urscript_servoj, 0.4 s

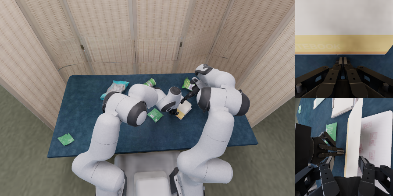R joints -16 33 -3 -103 37 100 -124, 535 -290 106, -25 69 -68, 56 -47 -68, 51. L joints -25 39 -18 -108 21 149 -56, 470 -196 22, 6 -6 -100, -72 -70 0, 1. Camera -150 39 1165, 56 -4 -83, -4 -100 2
servoj([-0.2809, 0.5829, -0.0510, -1.8013, 0.6415, 1.7473, -2.1697]) # right
rq_move(101) # right
servoj([-0.4405, 0.6846, -0.3181, -1.8860, 0.3694, 2.5997, -0.9795]) # left
rq_move(251) # left

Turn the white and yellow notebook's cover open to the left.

servoj([-0.2762, 0.5710, -0.0518, -1.8174, 0.6396, 1.7615, -2.1680]) # right
rq_move(102) # right
servoj([-0.4379, 0.6734, -0.3211, -1.8964, 0.3675, 2.5994, -0.9793]) # left
rq_move(255) # left
